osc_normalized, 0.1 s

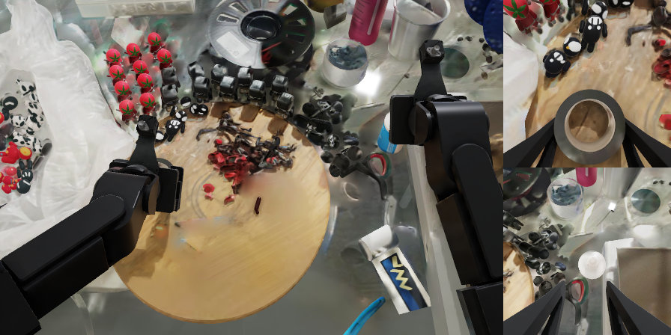R 600 -164 138, 64 7 -77, 9 -100 -2, 41. L 524 226 34, 59 -4 -81, -9 -100 -1, 60. Camera 100 48 820, 50 3 -86, 5 -100 0

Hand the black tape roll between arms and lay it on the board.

[0.000, 0.001, 0.003, 0.000, 0.000, 0.000, 0.16, 0.000, 0.000, -0.003, 0.000, 0.000, 0.000, 0.61]
